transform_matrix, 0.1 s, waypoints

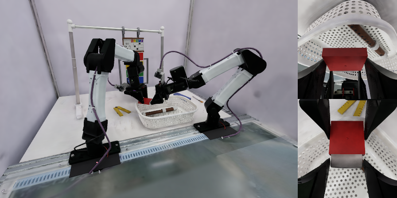R 179 -26 129, 55 74 -39, 80 -60 -2, 56. L 219 26 123, -12 -12 -99, 80 -60 -2, 63. Camera -499 243 456, 86 -30 -40, -33 -94 0
right matrix: 0.248 0.797 0.550 0.179 0.303 -0.603 0.738 -0.026 0.920 -0.016 -0.391 0.129; gripper: 0.056
left matrix: 0.586 0.802 -0.118 0.219 0.793 -0.597 -0.118 0.026 -0.165 -0.024 -0.986 0.123; gripper: 0.063

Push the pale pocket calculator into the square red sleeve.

right matrix: 0.253 0.802 0.541 0.187 0.313 -0.597 0.739 -0.016 0.915 -0.018 -0.402 0.132; gripper: 0.015
left matrix: 0.586 0.802 -0.118 0.220 0.793 -0.597 -0.118 0.027 -0.165 -0.024 -0.986 0.123; gripper: 0.022
